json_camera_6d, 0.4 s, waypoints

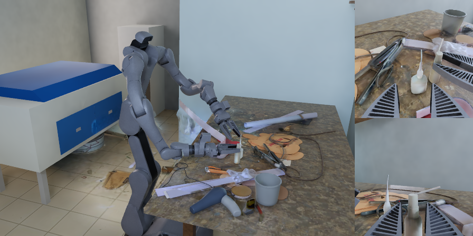R 329 169 1745, 100 -2 6, 6 34 -94, 42. L 336 107 1852, 44 80 -40, -83 19 -53, 60. Base. Camera 848, 0 -94 -34
{"right": {"position": [0.329, 0.169, 1.745], "rotation": [-0.003, -0.941, -0.339, 0.060, 0.338, -0.939], "gripper": 0.042}, "left": {"position": [0.336, 0.107, 1.852], "rotation": [0.345, -0.568, -0.748, -0.827, 0.192, -0.528], "gripper": 0.060}, "base": [0.000, 0.000, 0.000]}

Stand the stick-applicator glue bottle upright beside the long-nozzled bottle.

{"right": {"position": [0.323, 0.167, 1.744], "rotation": [-0.007, -0.941, -0.338, 0.055, 0.337, -0.940], "gripper": 0.044}, "left": {"position": [0.336, 0.107, 1.852], "rotation": [0.345, -0.568, -0.748, -0.827, 0.192, -0.528], "gripper": 0.062}, "base": [0.000, 0.000, 0.000]}
